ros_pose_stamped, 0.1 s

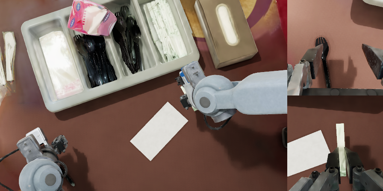R 347 -174 117, 17 5 -98, 29 -96 0, 10. L 293 256 120, 36 7 -93, 33 -94 5, 60. Camera 168 2 1349, 17 -3 -99, -20 -98 0
right_pose: {position: {x: 0.3472, y: -0.1744, z: 0.1172}, orientation: {x: -0.985, y: -0.147, z: -0.087, w: 0.014}}
right_gripper: {position: 0.0096}
left_pose: {position: {x: 0.2935, y: 0.2559, z: 0.1197}, orientation: {x: -0.967, y: -0.171, z: -0.187, w: 0.005}}
left_gripper: {position: 0.0599}

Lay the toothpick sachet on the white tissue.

right_pose: {position: {x: 0.3285, y: -0.1476, z: 0.1019}, orientation: {x: -0.980, y: -0.180, z: -0.088, w: 0.018}}
right_gripper: {position: 0.0000}
left_pose: {position: {x: 0.2745, y: 0.2623, z: 0.1036}, orientation: {x: -0.968, y: -0.205, z: -0.143, w: 0.009}}
left_gripper: {position: 0.0537}
